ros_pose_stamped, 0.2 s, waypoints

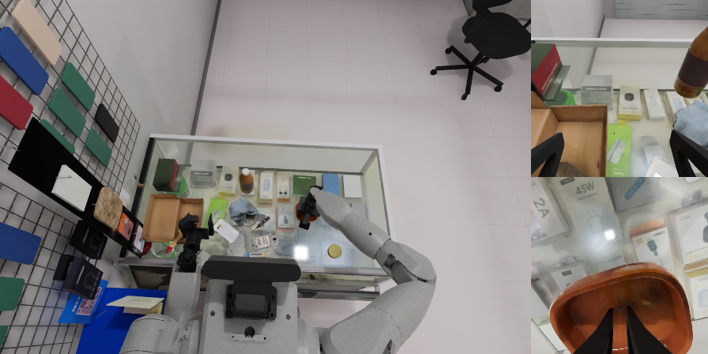R 535 -211 22, 0 1 -100, 29 96 1, 11. L 449 250 147, 93 0 -36, 1 -100 1, 89. Camera 57 -16 1336, 44 0 -90, 5 -100 2
right_pose: {position: {x: 0.5353, y: -0.2110, z: 0.0222}, orientation: {x: 0.146, y: 0.989, z: 0.003, w: 0.001}}
right_gripper: {position: 0.0112}
left_pose: {position: {x: 0.4487, y: 0.2504, z: 0.1471}, orientation: {x: 0.824, y: 0.005, z: 0.567, w: 0.002}}
left_gripper: {position: 0.0889}

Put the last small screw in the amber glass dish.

right_pose: {position: {x: 0.5317, y: -0.2061, z: 0.0360}, orientation: {x: 0.147, y: 0.989, z: 0.002, w: 0.002}}
right_gripper: {position: 0.0116}
